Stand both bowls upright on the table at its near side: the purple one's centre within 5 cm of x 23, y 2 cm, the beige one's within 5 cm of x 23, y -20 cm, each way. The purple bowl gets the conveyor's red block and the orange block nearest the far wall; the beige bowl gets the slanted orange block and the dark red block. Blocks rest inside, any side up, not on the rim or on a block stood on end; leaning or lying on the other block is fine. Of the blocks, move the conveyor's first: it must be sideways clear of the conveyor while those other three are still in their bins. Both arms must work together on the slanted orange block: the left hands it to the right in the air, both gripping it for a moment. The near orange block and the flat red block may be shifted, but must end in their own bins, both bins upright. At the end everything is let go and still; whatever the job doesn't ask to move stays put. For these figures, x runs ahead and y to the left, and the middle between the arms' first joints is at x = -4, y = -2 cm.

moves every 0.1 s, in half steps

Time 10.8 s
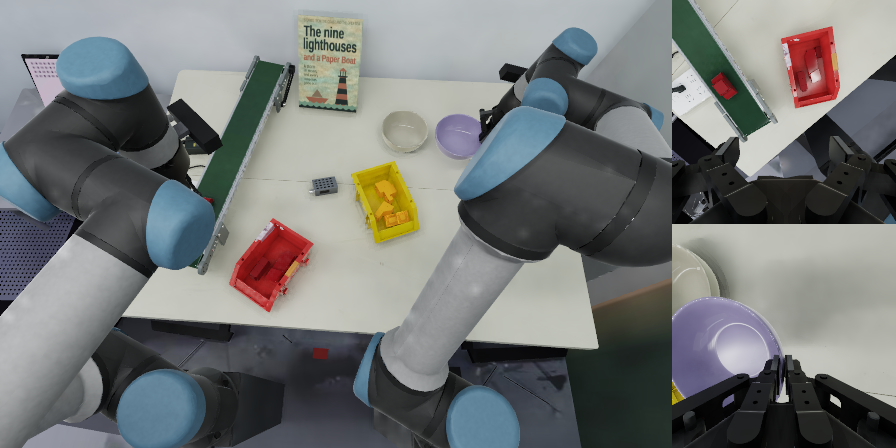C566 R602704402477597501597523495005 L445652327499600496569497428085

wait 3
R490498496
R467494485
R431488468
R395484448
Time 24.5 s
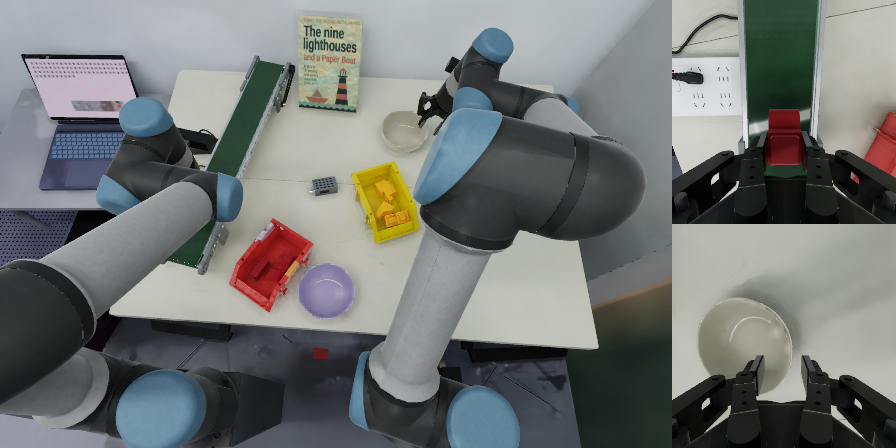C566 R571713417479597509590523462036 L430706357500600499597500474029

L619500472500544500490
L649500456499556499490
L668500438499566499490
L674500420499574499490
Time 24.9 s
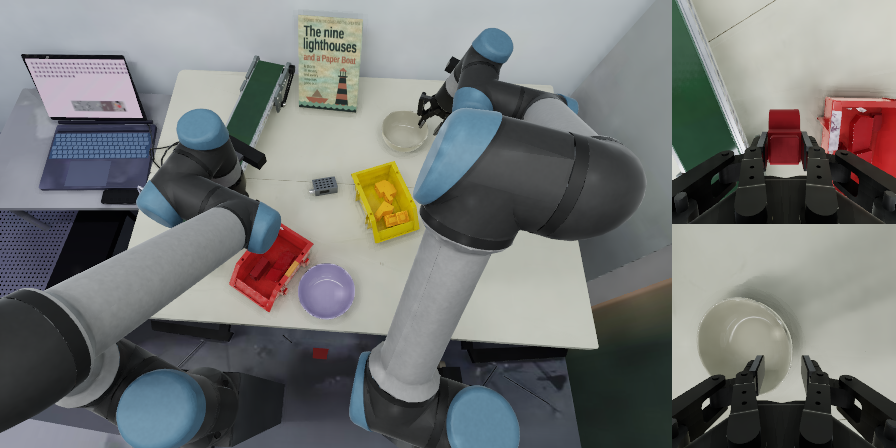C566 R570713417479597509590523462036 L457706349500600499581499442029

L674502400499580499490
L665504383497582497490
L649506371497580497490
L629506366497576500490
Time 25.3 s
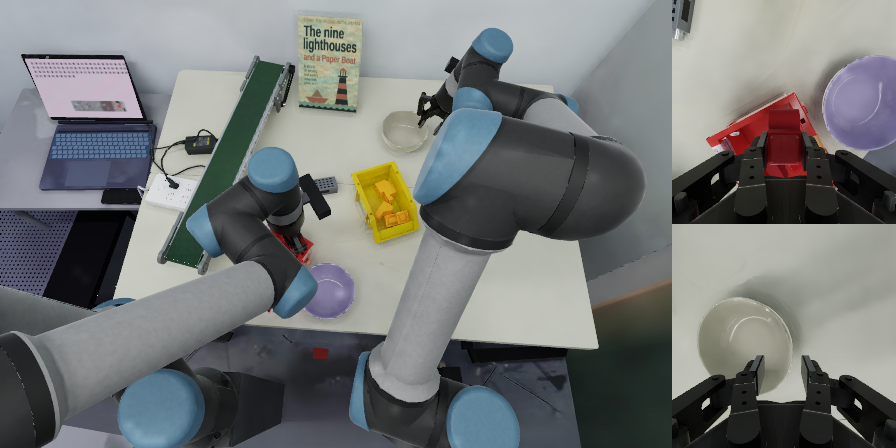C566 R570713417479597509590523462036 L486706329501600497543497410029

L605506368497572500490
L581508379497564500490
L558508395499554499490
L540506420499542499490
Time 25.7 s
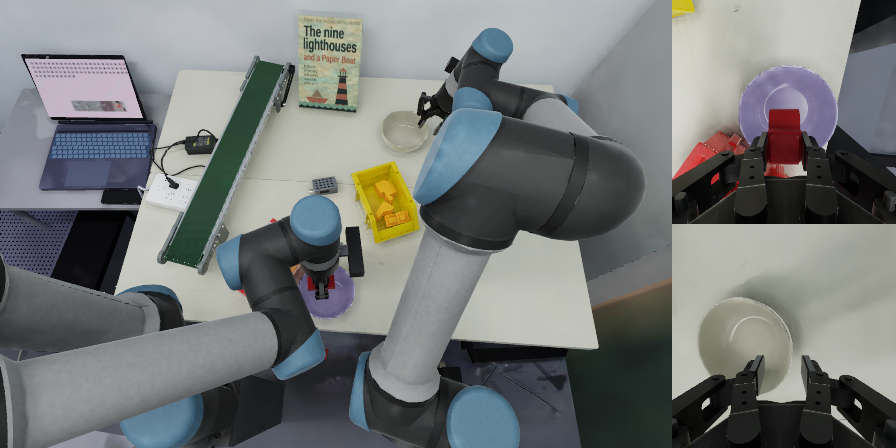C566 R570713417479597509590523462036 L500708308500600496505496400029

L523502450500526500490
L508502477499512501490
L500502492
L498502496
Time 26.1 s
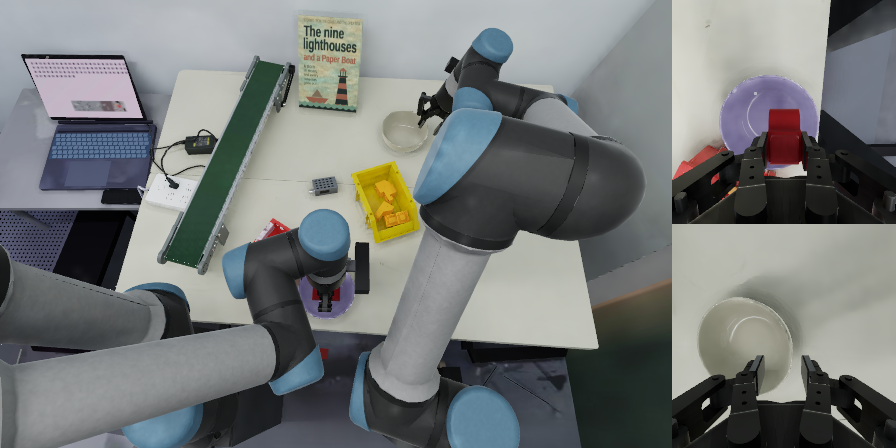C566 R570713417479597509590523462036 L502708304499600496497496400029

hold
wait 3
R500508500 L499512499
R499516501 L499524499500502500490
R499516501 L499524499
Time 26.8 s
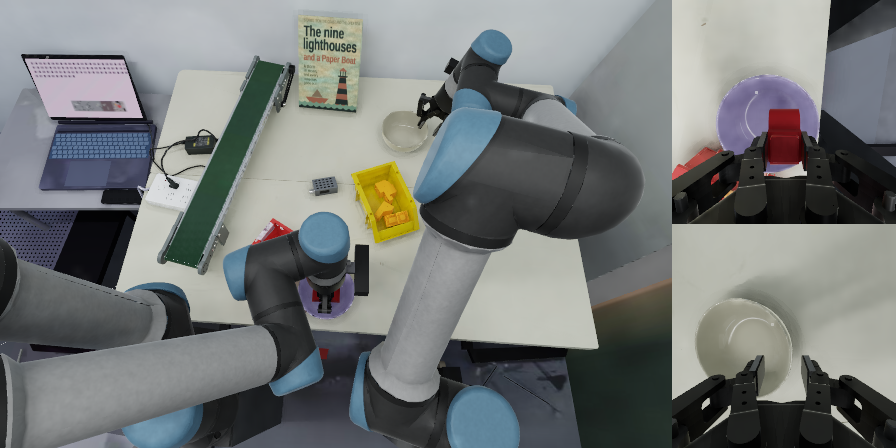C566 R570714417479597509590523463036 L502710303499600496496496400029

R499516499 L499524499499504499490
R499516499 L500524500
R497518497 L500526500
R499518499 L500524500
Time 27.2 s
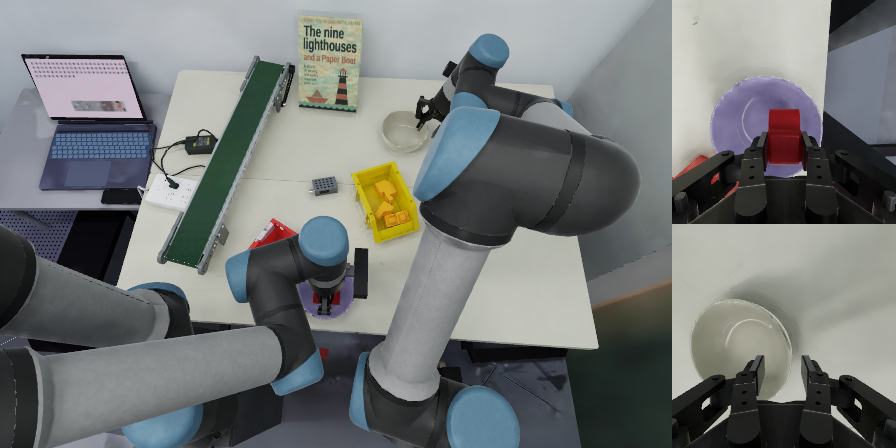C566 R570716417479597509590523463036 L503714303499600495495495400029

R500516497 L497522500
R500516497 L497522500
R500514497 L499518501
R500514497 L500518500
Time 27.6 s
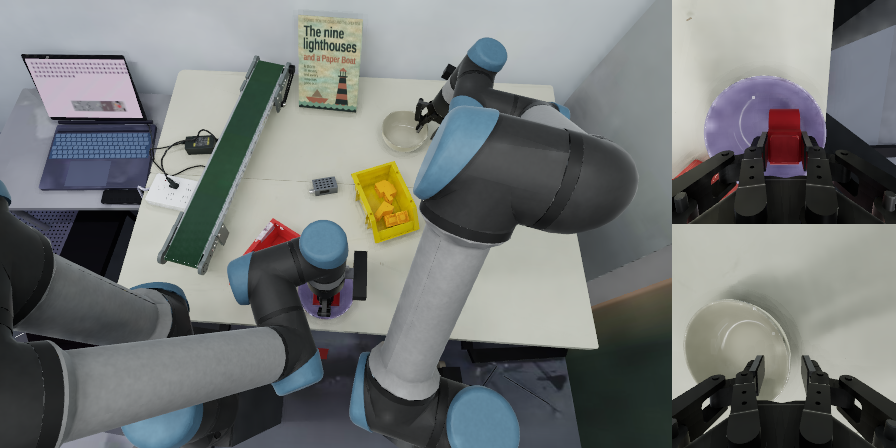C566 R570719417479597509590523463036 L502718303499600495495495400029

R500512497 L499516501
R498512496 L497516500
R498512496 L499514501
R500512494 L500512500
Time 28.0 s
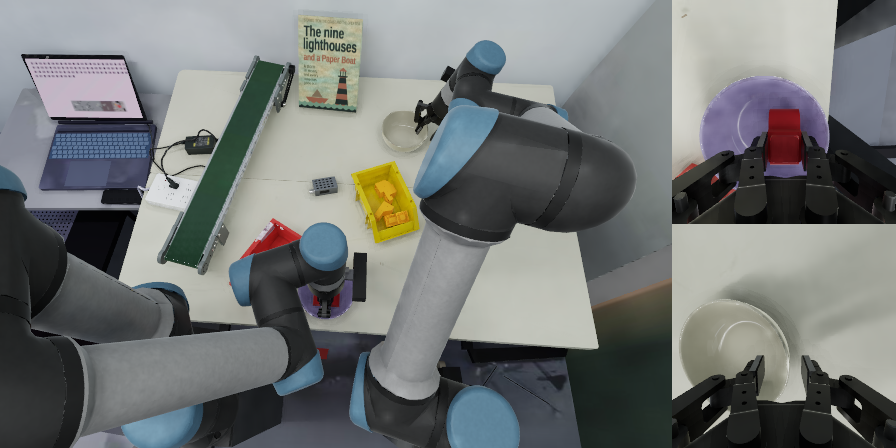C566 R570720417479597509590523463036 L502720303499600495495495400029

R501510496 L500512500
R500508497 L497510500
R500508497 L497508500
R500506497 L499508501
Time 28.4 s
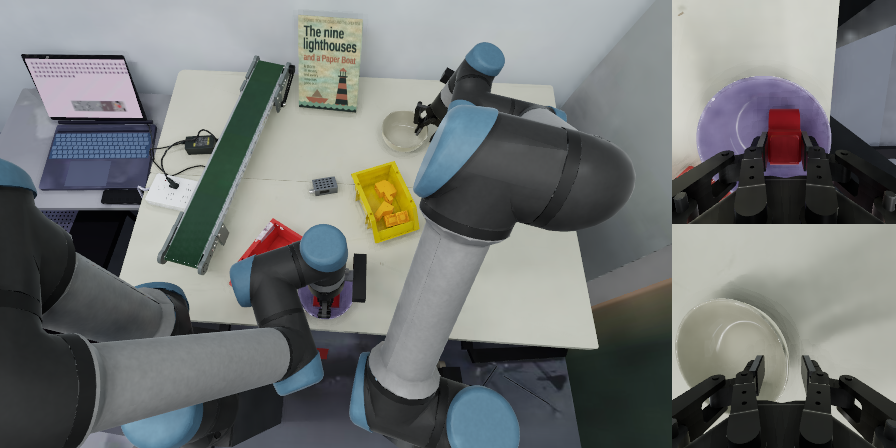C566 R570721417479597509590523463036 L502722303499600495495495400029

R501506499 L499508501
R501506499 L499508501
R501506499 L499506501
R501506499 L499508501
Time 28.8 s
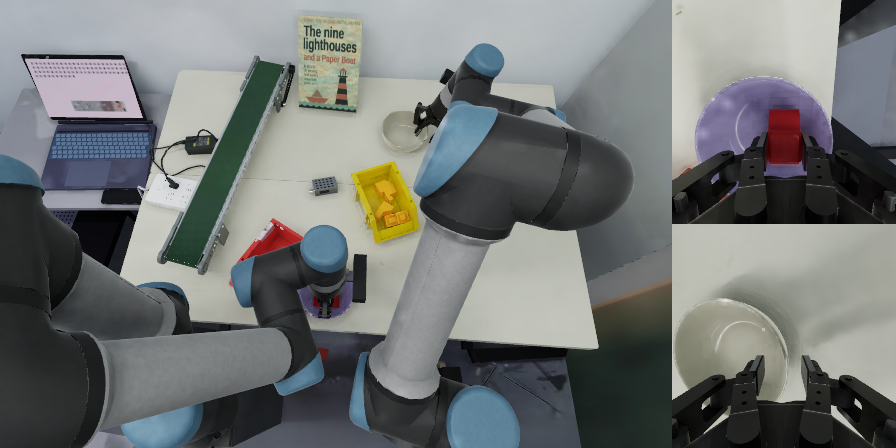C566 R570722417479597509590523463036 L503723303499600495495495400029

R501506499 L497508500
R501506499 L497508500
R500504497 L499506501
R500504497 L500508500
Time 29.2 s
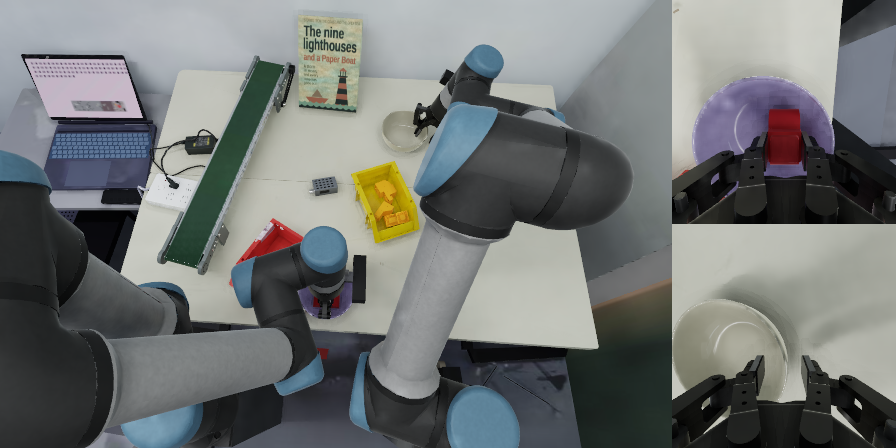C566 R570723417479597509590523463036 L502724303499600495495495400029

R501506496 L499508501
R501506499 L499508501
R501506499 L499506501
L500504500
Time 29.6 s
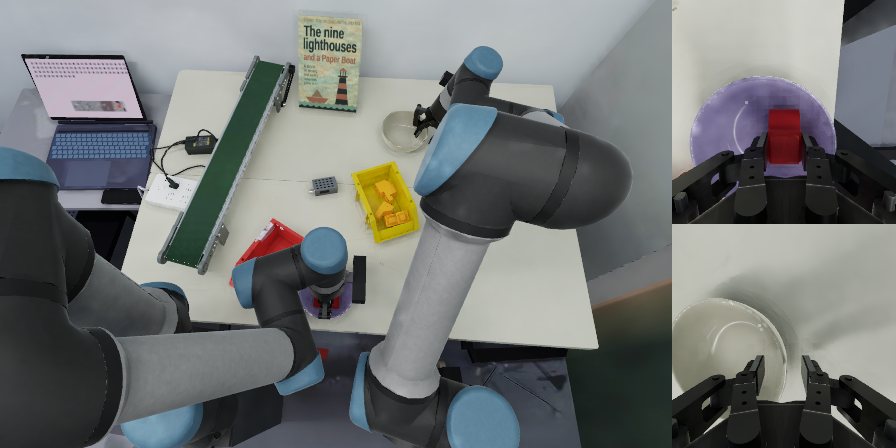C566 R570724417479597509590523463036 L502725303499600495495495400029

hold
hold
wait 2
R501500499500502500464 L499502501500500500514
R501500499500502500464 L499500501500500500507
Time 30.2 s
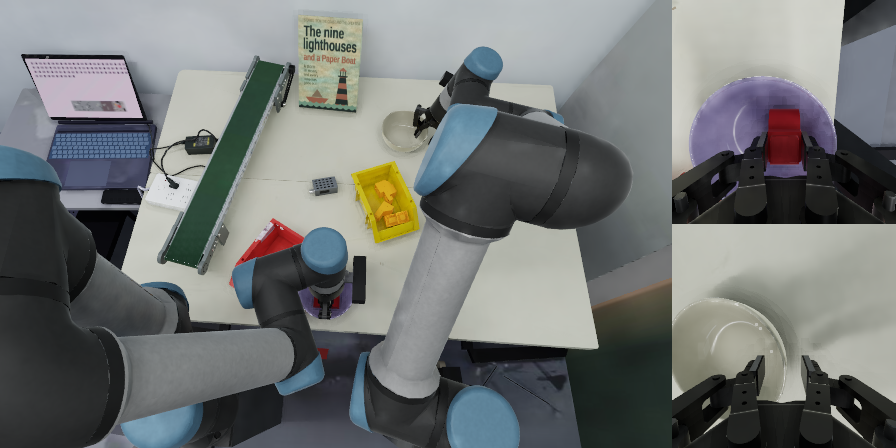C566 R570724417479597509590523462028 L502725303499600495495495400031

R501500499500500500464 L500500500500500500507
R501498501500500500480
R500498500500500500495
R501498501500502500495
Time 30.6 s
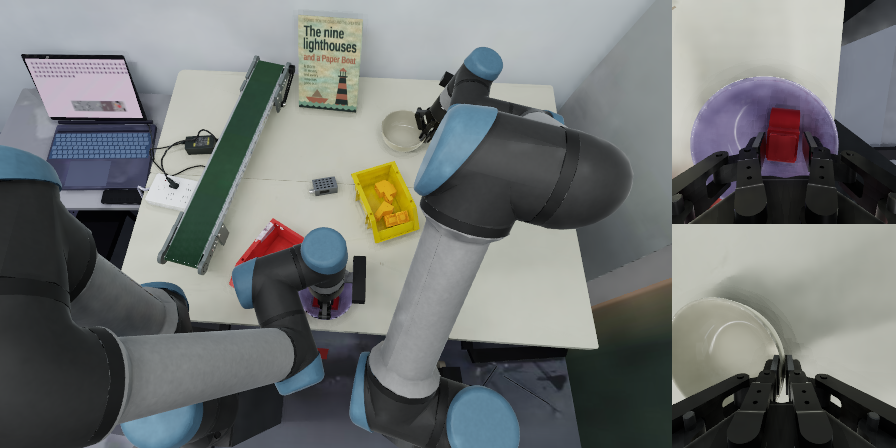C566 R570724417479597509590523462005 L502725303499600495495495400036

R500498500501500501495
hold
hold
hold
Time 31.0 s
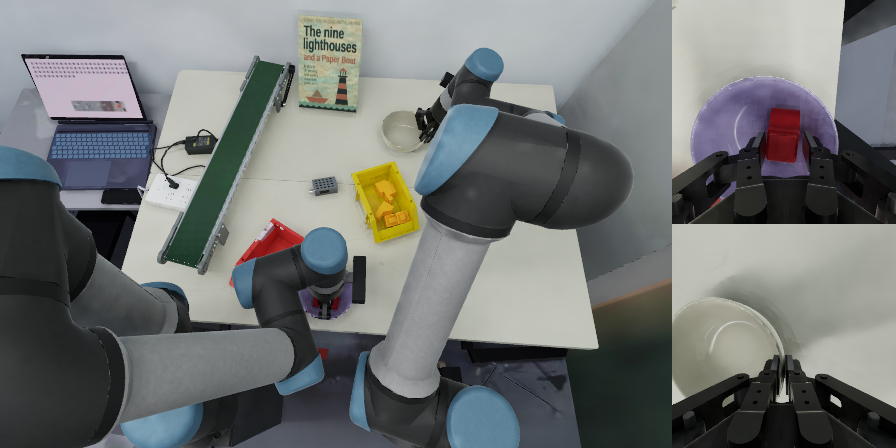C566 R570724417479597509590523462005 L502725303499600495495495400036

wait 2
R500490500 L500488500
R500484500 L500476500
R500480500 L500466500
R500480503 L501466501
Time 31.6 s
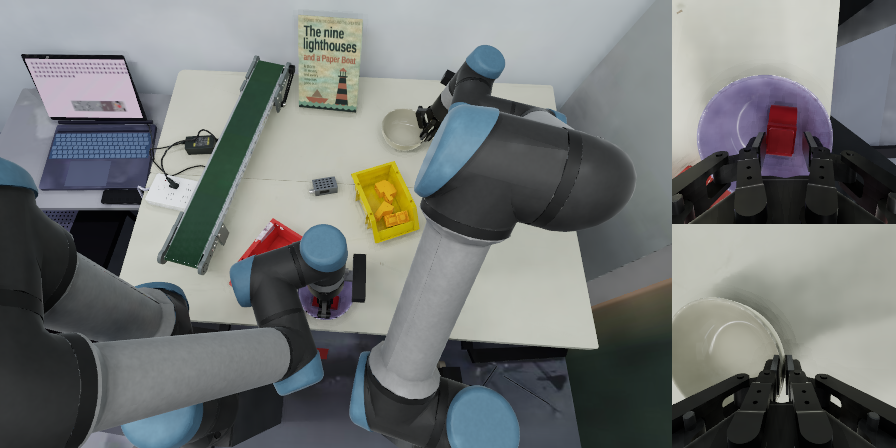C566 R570722416479597509590523462005 L502721303499600495495495400036

R500478503 L501466501
R500478503 L501466501
R500482500 L501472501
R500488503 L501484501
